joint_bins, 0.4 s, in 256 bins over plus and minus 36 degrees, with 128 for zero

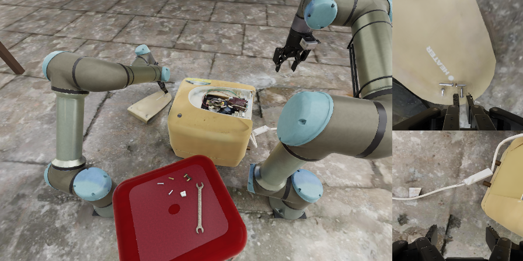R joints 76 -97 86 -79 -90 -23, 451 -377 399, -1 0 -100, -17 99 0, 70. L joints 71 -52 83 -130 -105 50, 713 224 54, 5 -29 -96, 93 35 -6, 12. Camera -271 1 888, 61 1 -79, 1 -100 -1

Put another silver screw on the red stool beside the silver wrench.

128 128 128 128 128 128 204 128 129 129 126 128 127 36
